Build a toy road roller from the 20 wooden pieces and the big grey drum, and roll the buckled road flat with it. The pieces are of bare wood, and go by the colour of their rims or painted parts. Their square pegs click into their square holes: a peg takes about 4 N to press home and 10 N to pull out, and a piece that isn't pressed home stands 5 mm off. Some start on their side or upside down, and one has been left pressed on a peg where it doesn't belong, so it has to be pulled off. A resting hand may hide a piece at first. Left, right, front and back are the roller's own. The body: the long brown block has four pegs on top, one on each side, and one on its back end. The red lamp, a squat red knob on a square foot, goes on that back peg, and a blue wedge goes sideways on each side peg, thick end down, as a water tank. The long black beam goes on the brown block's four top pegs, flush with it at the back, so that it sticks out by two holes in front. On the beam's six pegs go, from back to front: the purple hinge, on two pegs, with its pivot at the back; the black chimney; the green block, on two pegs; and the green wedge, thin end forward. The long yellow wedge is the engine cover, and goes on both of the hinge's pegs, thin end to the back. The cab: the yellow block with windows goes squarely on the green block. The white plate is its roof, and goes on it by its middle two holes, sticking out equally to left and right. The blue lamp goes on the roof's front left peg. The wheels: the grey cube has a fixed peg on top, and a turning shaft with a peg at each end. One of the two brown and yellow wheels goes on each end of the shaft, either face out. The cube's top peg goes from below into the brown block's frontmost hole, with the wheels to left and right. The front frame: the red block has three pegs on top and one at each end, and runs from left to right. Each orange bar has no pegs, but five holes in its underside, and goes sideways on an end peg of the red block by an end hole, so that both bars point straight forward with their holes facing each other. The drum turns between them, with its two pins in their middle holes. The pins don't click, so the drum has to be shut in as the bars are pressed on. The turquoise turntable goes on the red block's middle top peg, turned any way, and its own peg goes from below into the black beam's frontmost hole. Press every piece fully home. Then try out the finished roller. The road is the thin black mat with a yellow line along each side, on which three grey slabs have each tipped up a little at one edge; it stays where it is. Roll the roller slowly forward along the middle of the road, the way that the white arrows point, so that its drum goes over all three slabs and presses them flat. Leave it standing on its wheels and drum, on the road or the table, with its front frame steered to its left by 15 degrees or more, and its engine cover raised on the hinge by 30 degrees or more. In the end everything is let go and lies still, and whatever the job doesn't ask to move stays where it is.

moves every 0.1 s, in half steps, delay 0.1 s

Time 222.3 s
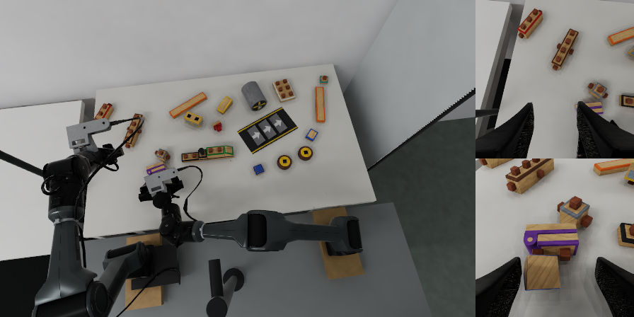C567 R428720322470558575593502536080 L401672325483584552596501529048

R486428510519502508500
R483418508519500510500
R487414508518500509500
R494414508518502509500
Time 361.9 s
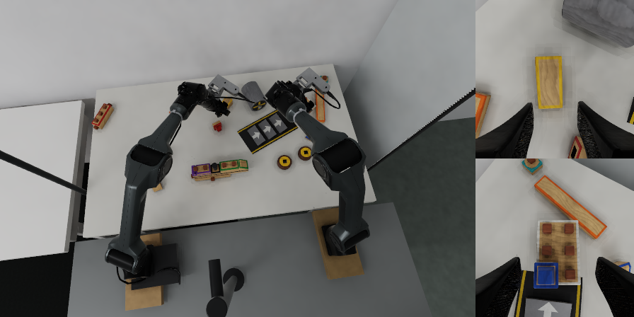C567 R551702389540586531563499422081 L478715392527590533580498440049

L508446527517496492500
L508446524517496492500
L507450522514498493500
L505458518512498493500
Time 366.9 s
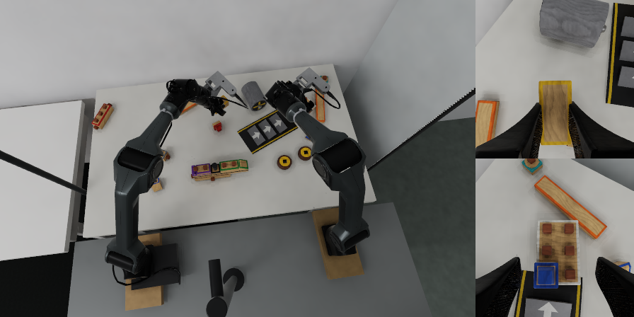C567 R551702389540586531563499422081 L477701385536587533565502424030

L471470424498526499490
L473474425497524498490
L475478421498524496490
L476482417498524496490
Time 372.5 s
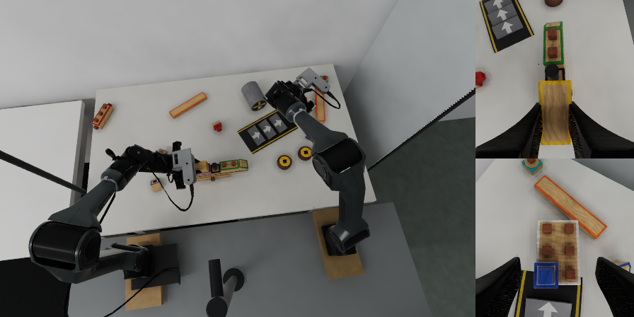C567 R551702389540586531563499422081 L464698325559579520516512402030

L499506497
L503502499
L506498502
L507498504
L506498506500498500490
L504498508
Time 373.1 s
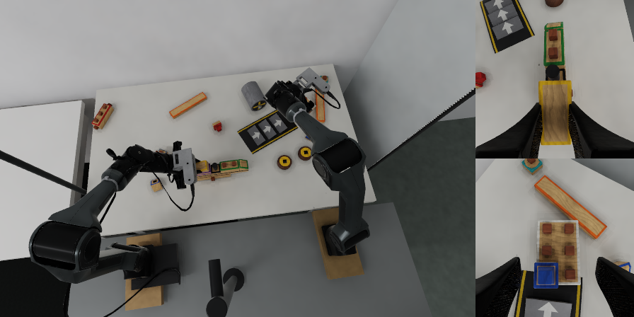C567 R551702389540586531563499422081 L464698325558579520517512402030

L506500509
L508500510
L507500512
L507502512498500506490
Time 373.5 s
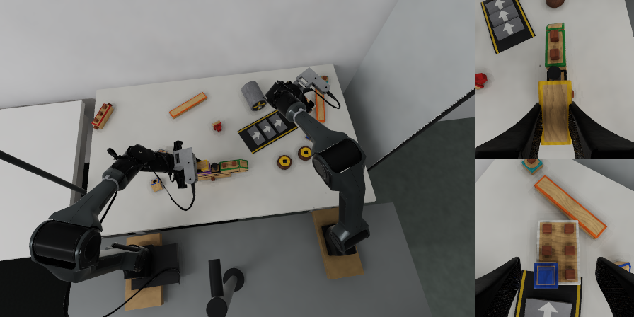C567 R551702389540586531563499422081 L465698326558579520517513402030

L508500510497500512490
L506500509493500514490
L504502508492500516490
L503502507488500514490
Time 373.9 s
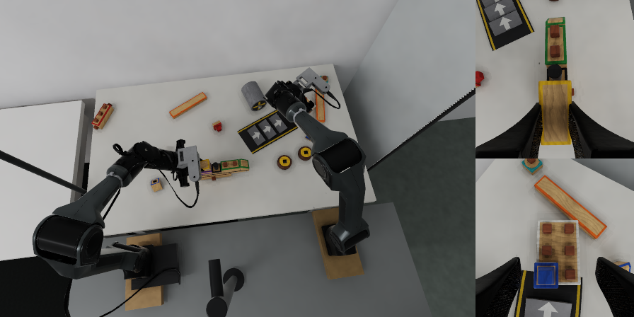C567 R551702389540586531563499422081 L466699327554582517516510402030

L501504506488500511490
L498504506487498506490
L495504504486498503490
L489518498487500506490
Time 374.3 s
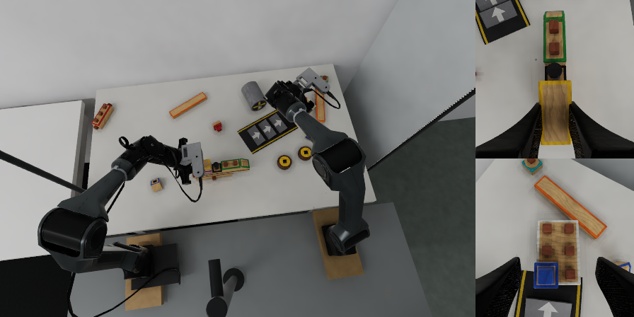C567 R551702389540586531563499422081 L466700327550586511516504401031

L487530491488502507490
L487530491491502506490
L484538487490502508490
L482542483489502509490
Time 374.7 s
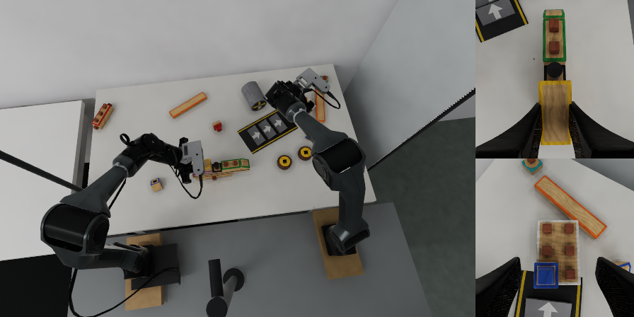C567 R551702389540586531563499422081 L466701327550586509516500401031

L482544481488502511490
L480544480488502511490
L479548477486504510490
L479548477488506514490
L481546478490508519490
L481546478493504514490
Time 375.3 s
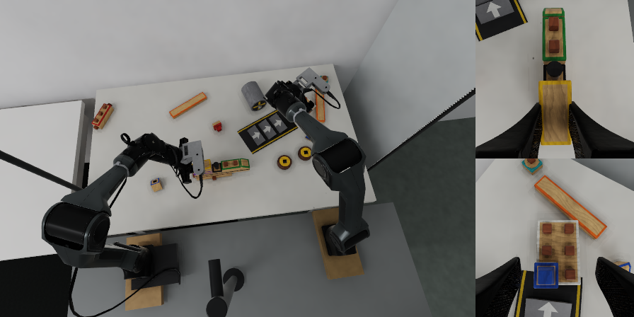C567 R551702389540586531563499422081 L466701327550586508516500401031

L481546478496500507490
L479548477491502503490
L482548473483502501490
L482546473478506507490
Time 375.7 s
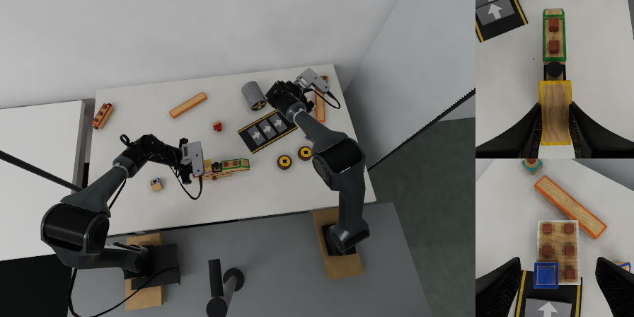C567 R551702389540586531563499422081 L466701327552585509516501401030

L482546473476510515490
L483544475481506521490
L482544473487500523490
L482546473492502516490
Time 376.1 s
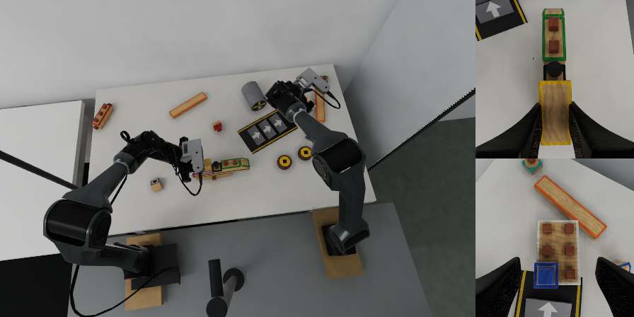C567 R551702389540586531563499422081 L466701328551586506516497401031

L480546475492502509490
L480546475490504508490
L480546475490504508490
L480546475489504509490
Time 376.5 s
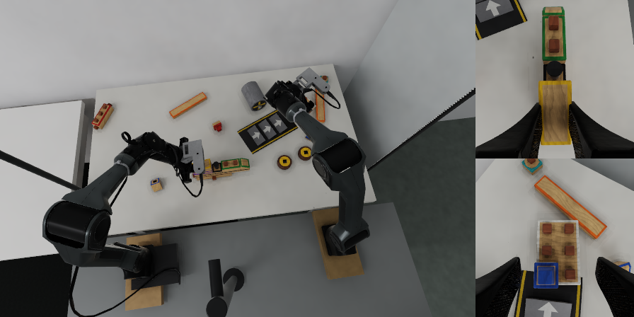C567 R551702389540586531563499422081 L466701327550586507516499401031

L480546475489502509490
L480546475489502509490
L480546475489502509490
L480546475489504509490
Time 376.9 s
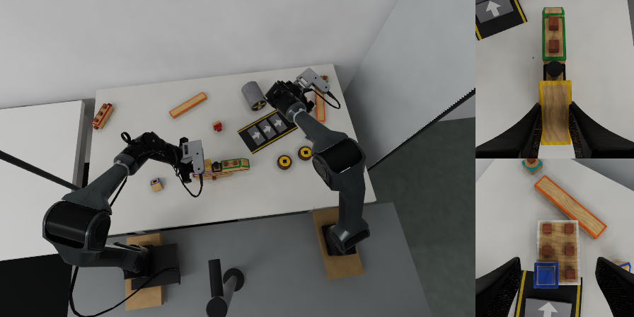C567 R551702389540586531563499422081 L466701327550586507516499401031

L480546475488504511490
L486534481493502507490
L489520488497502505490
L494508494499502502490
L499496502503500499490
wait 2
L497500501502500501519
L496500499502500501519
L497500501502500501516
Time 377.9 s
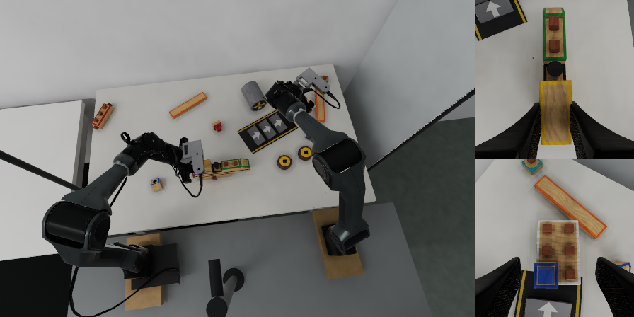C567 R551702389540586531563499422081 L466701327550586507516499401040

L498498503
L499496504
L498496503
L499496502
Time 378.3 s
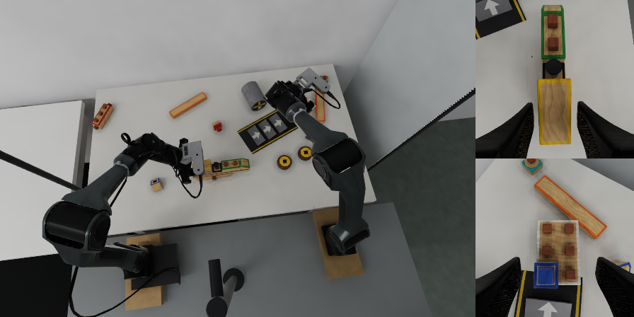C567 R551702389540586531563499422081 L466702327550586507516499401048

L487464501
L477432502
L463430523500492500500
L451446545500484500500
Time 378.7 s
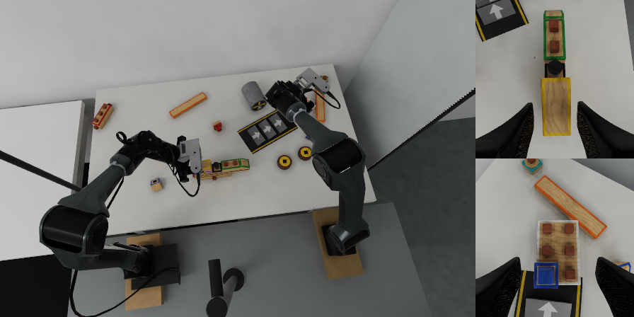C567 R551702389540586531563499422081 L464697328550586508516499401048

L444464559499478502500
L441480564499476502500
L440490566497476501500
L440496566497474501500
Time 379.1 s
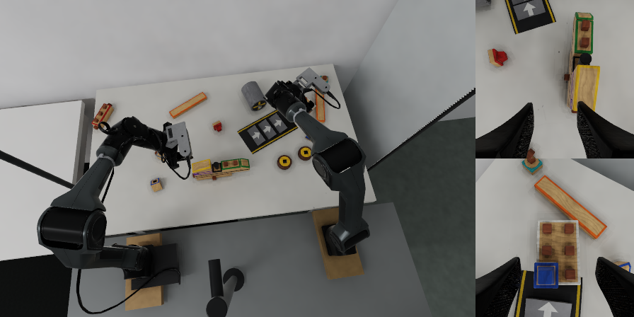C567 R551702389540586531563499422081 L454690339548586515529500404048

L459498545497482501500
L457498543499482502500
L449500548499480502500
L438500557500478500500
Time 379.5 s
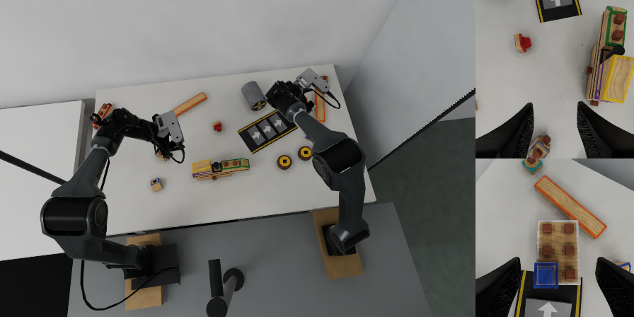C567 R551702389540586531563499422081 L448691346546587519538500408048

L452498543500482500500
L450498539500482500500
L443498544500480500500
L433498551502478501500
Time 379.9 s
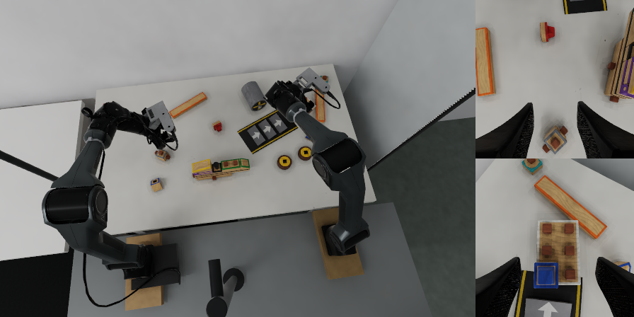C567 R551702389540586531563499422081 L439692353544587523548499412048

L449496538502482501500
L448498535502482501500
L436498539502480501500
L426498547503478502500
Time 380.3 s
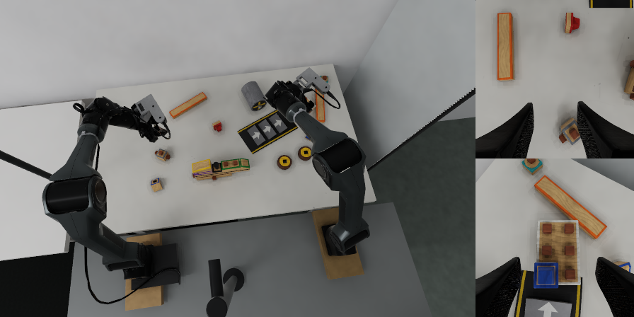C567 R551702389540586531563499422081 L431694359541587527556499417048

L444496535503482502500
L441496531504482501500
L433496532504480501500
L421496539504478501500
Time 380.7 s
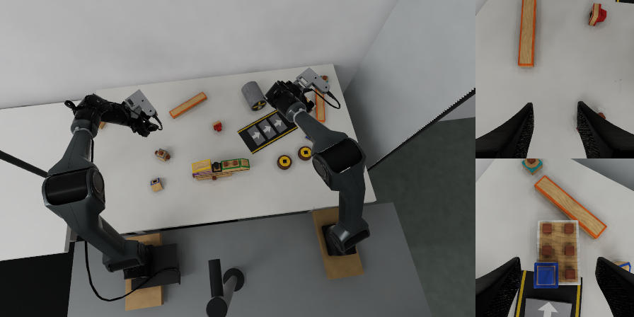C567 R551702389540586531563499422081 L421696364539587530564498423048

L441490531504482501500
L439490527506482502500
L432490527506480502500
L420492531505476503500
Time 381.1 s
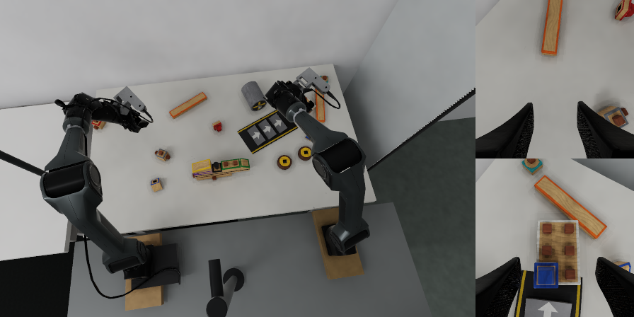C567 R551702389540586531563499422081 L411699368536587533571497430048

L408494530505474503500
L406494527507474504500
L405494524507476504500
L403492520507476504500
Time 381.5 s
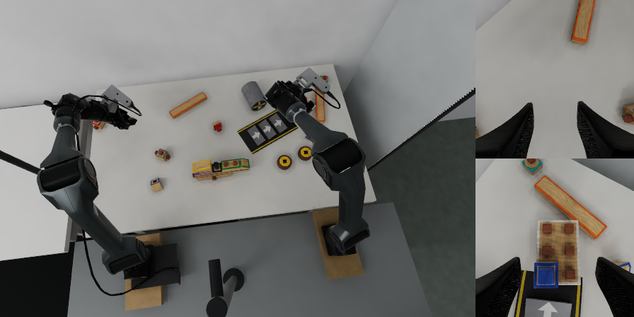C567 R551702389540586531563499422081 L396703372531588537580496440048

L401490519507474504500
L401490516508474506500
L432482513508482506500
L431482510508484506500
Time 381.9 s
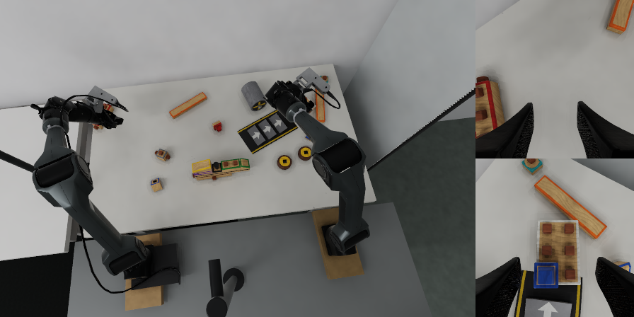C567 R551702389540586531563499422081 L382706373527588540587496451048

L424482510508482506500
L415482509508478506500
L430478504508482506500
L440476504508484506500
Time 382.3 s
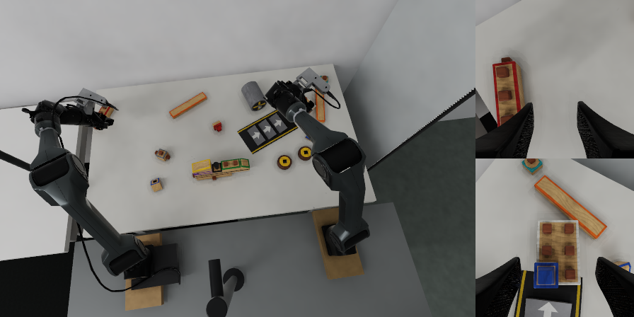C567 R551702389540586531563499422081 L373709374524588542590496457048

L446472505509486508500
L448472506509488508500
L451468506509488508500
L456468505509490508500
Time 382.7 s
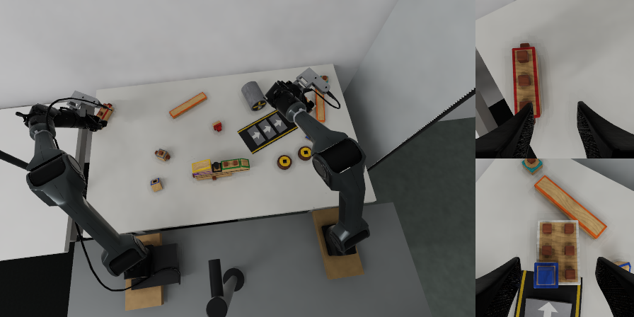C567 R551702389540586531563499422081 L366711373522588543593496462048

L462466506507490507500
L467464507509492508500
L467464507509492508500
L468464505509492508500
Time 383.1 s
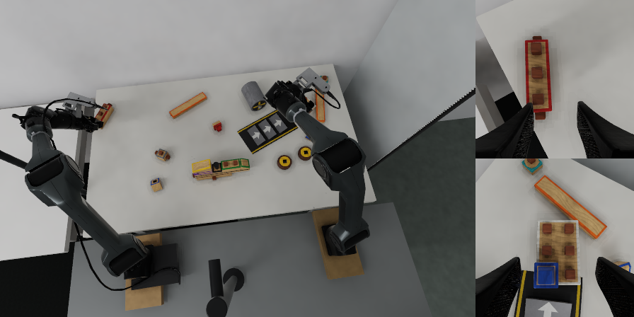C567 R551702389540586531563499422081 L363712373520588544594496466048

L467464507509492508500
L473462508509494508500
L477460509509494508500
L483458508509496508500
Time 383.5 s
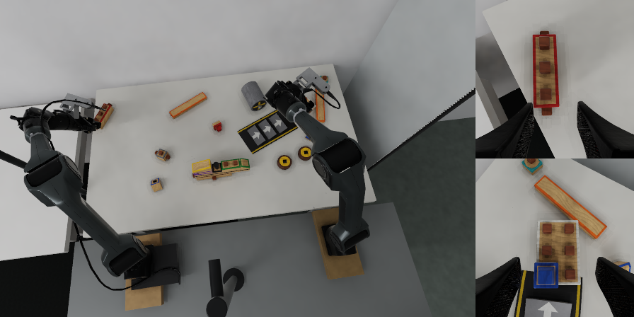C567 R551702389540586531563499422081 L360713372519588544594496467048

L485458509509496508500
L485458509509496508500
L485458509509496508500
L486460507507496507500
L489466505506498506500
L493478503
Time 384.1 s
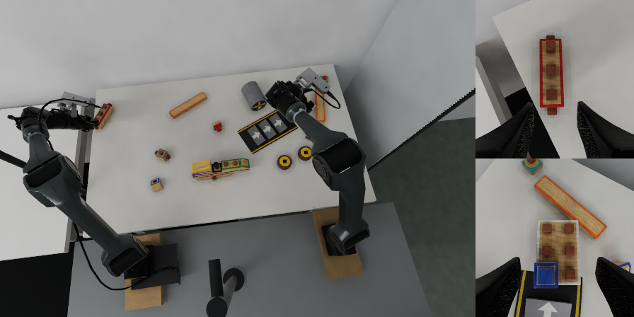C567 R551702389540586531563499422081 L359710373517587546595498469048

L499490502
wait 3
L504520508
L507538514
L508544517
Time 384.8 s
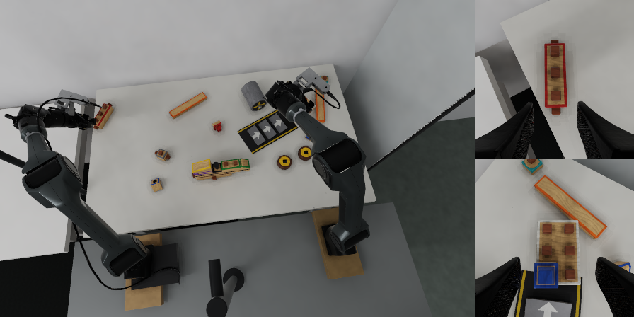C567 R551702389540586531563499422081 L357708374514587548595501470048

L509552515
L514552514
L514546514
L514540512
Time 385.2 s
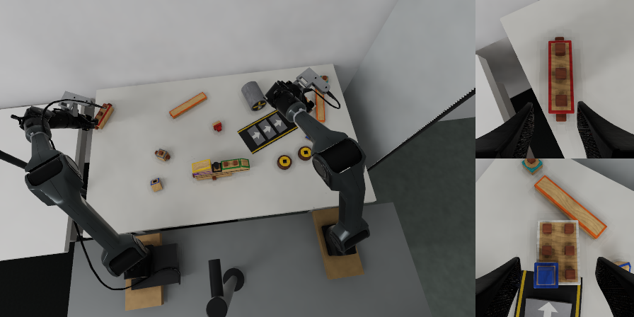C567 R551702389540586531563499422081 L357713376514587548595501470048

L513534509
L513530509
L513530509
L513532509
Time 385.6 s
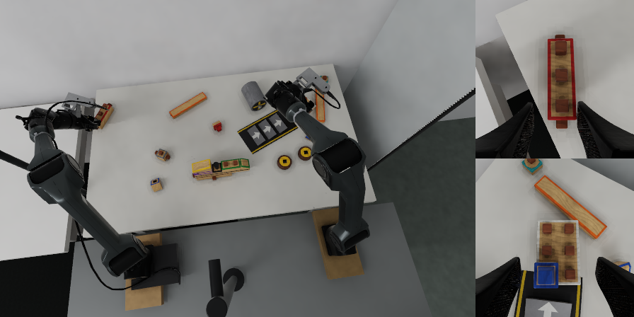C567 R551702389540586531563499422081 L357717377514587548595501470048

L512528508
L513524506
L511520505
L511516505
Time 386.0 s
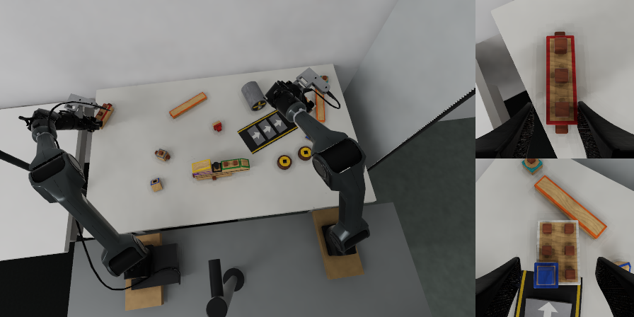C567 R551702389540586531563499422081 L358719377514587548595501470048

L511516505
L512516503
L512514503
L512514503499502497460
L511512502499502497460
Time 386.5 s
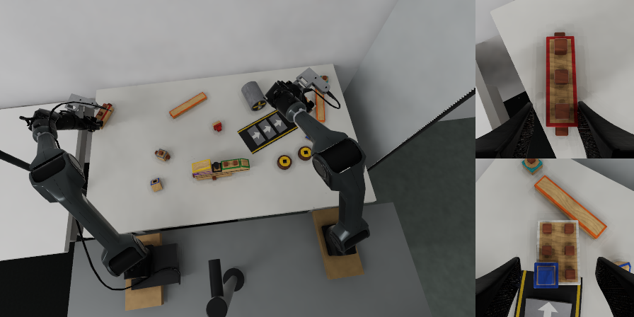C567 R551702389540586531563499422081 L358719378514587548595501470041

L507510500498502499467
L506510499498500499470
L506508499498500499470
L504508498498500499470
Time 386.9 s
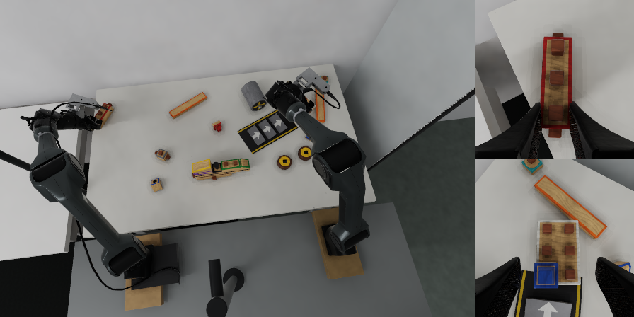C567 R551702389540586531563499422081 L358720378515586548595501470031

L504508498
L504508498
L504508498
L504508498
L504508498
L503508499
L503508499
L504508498
L504508498
L516476501498504499490
L531446504498508499490
L558442507497518501490
L577440510499528502490
L580438512502530504490
L552450508504522505490
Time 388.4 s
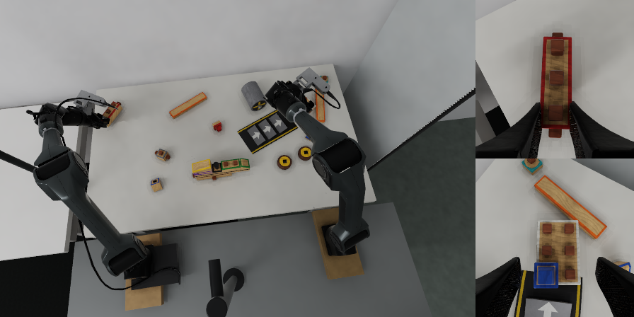C567 R551702389540586531563499422081 L369716379521587544592498461031

L554458502502524504490
L562464500499526504490
L577464500499530504490
L558466500501524503490
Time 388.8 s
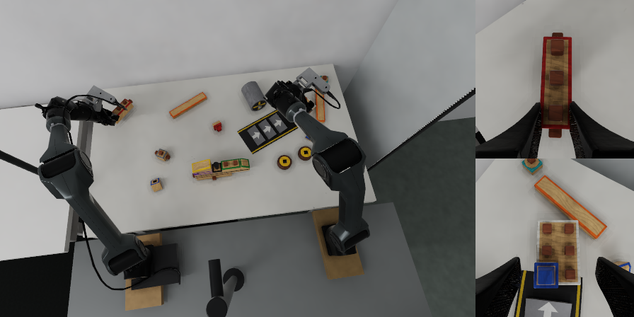C567 R551702389540586531563499422081 L379714381525588541586499449031

L560466496502524504490
L565468492502526504490
L573466491502530504490
L583468490502534501490
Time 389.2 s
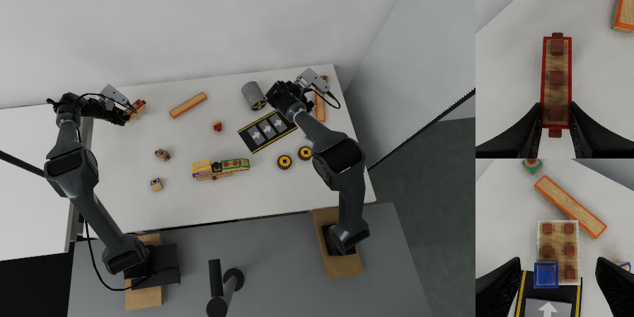C567 R551702389540586531563499422081 L392712381530588536577500436031

L587470488502536501490
L585472484502534501490
L584474481500534500490
L586474478501534498490
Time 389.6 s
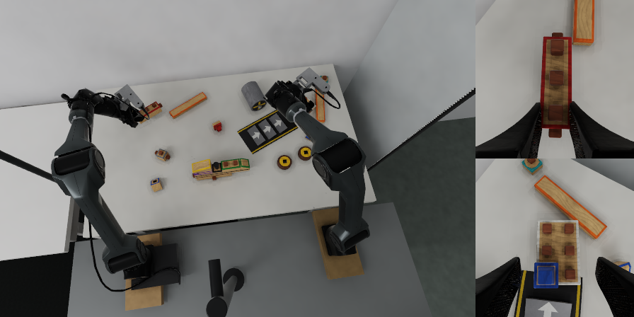C567 R551702389540586531563499422081 L406711379536588530563500423031

L582476477501532498490
L580478474501534498490
L581480472501534498490
L575482470499532497490
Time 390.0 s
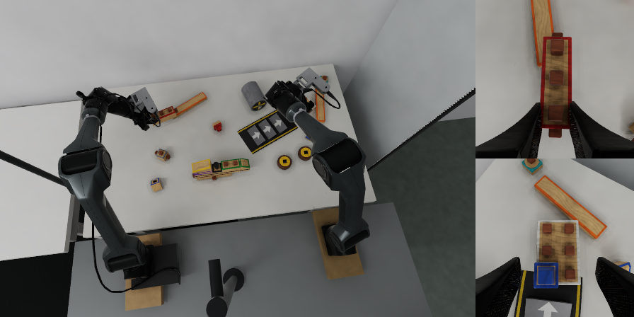C567 R551702389540586531563499422081 L418711377540589524550501414031

L570482470499530497490
L566484469499528497490
L563484467501528496490
L564486465501528496490
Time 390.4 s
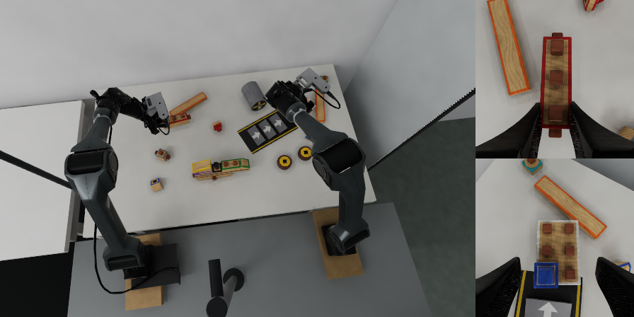C567 R551702389540586531563499422081 L430711373543589517536501407031

L562486464499528494490
L561488461498528496490
L560488460498528496490
L559488458498528496490
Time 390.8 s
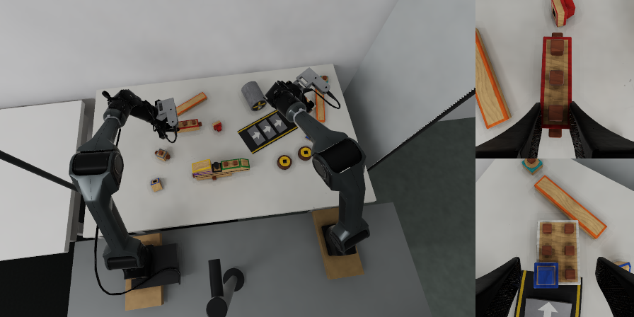C567 R551702389540586531563499422081 L440712369546588511522501403031

L560490456499528494490
L559492455499528494490
L557494454499528494490
L550498457498526496490
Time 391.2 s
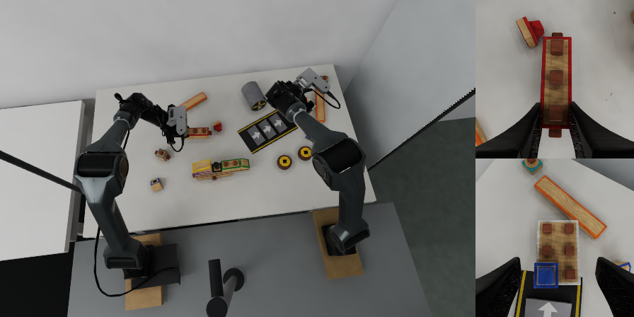C567 R551702389540586531563499422081 L449713363548588505508501400031

L541502463498524496490
L535504468498520496490
L522498478498512496490
L510504485498506496490
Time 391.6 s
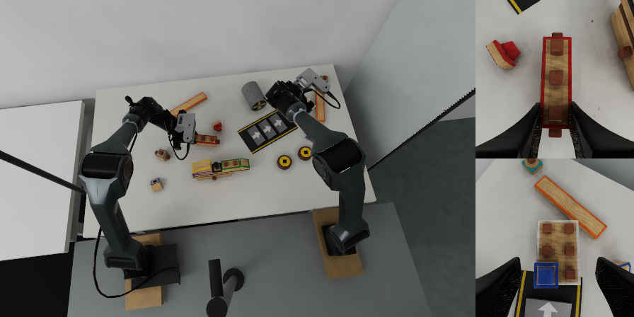C567 R551702389540586531563499422081 L457715358549587499495502400031

L502508489496504495490
L501510491
L500512493495502497490
L498518492494502498490
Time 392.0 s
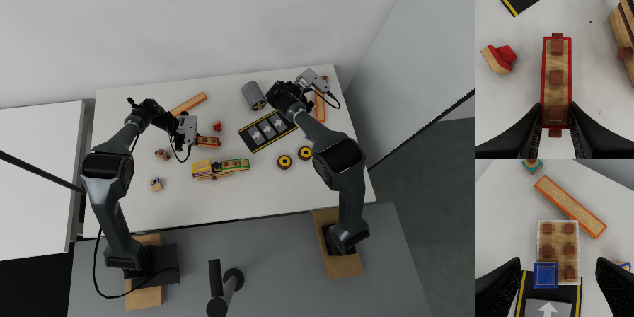C567 R551702389540586531563499422081 L457716358549587500494503400031

L499514490492502497490
L501514488492502497490
L501514488492502497490
L501510488493502496490
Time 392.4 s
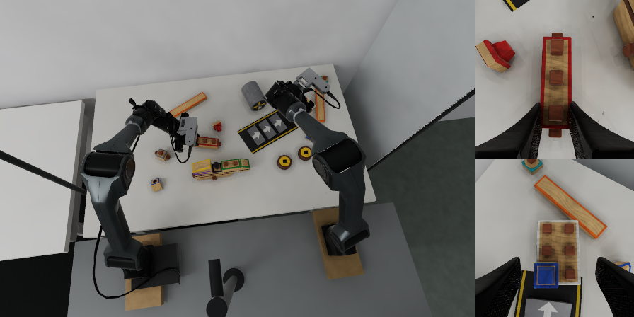C567 R551702389540586531563499422081 L457718358549587500494503400031

L501506488493502496490
L501502488493502496490
L501502488494502498490
L499502487494502498490
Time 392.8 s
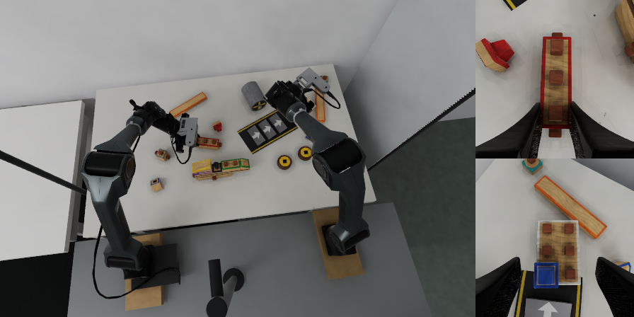C567 R551702389540586531563499422081 L457719358549587500495504400031

L499502487492502497490
L498500489494502498490
L499500490494502498490
L498500492
L498500496
hold
